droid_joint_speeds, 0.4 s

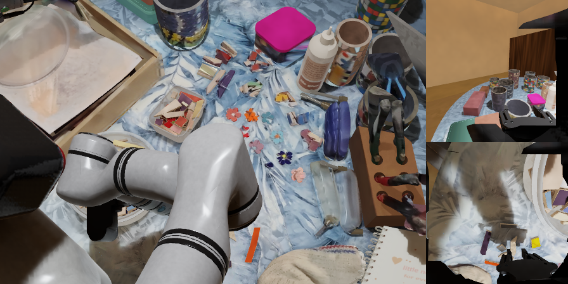R joints 86 120 -165 -81 -123 -88 -203, 267 -83 35, 33 -33 -88, 70 71 0, 27. L joints 10 -122 56 105 103 61 -119, 426 311 241, 92 -29 -27, -30 -95 1, 62. Camera 70 -263 959, 31 27 -91, 65 -76 0

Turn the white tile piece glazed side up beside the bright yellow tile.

[-0.06, 0.08, -0.07, 0.12, -0.05, 0.06, 0.00, 0.55, 0.00, 0.00, 0.00, 0.00, 0.00, 0.00, 0.00, 0.00]
